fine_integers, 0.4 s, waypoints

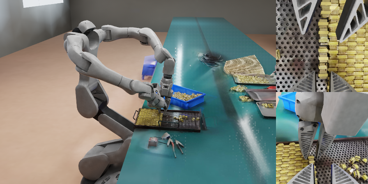R 531 -49 98, 7 79 -61, 99 0 12, 30. L 510 36 35, -11 -3 -99, -98 -19 11, 24. Camera 949 -1673 815, -32 88 -34, 94 34 0
53115,-4903,9819,-16586,-17538,-9367,2953,50958,3647,3511,23556,-19375,-1025,2398

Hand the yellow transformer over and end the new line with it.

53133,-4905,9828,-16510,-17570,-9347,3030,50948,3704,4717,23564,-19350,-1023,2348
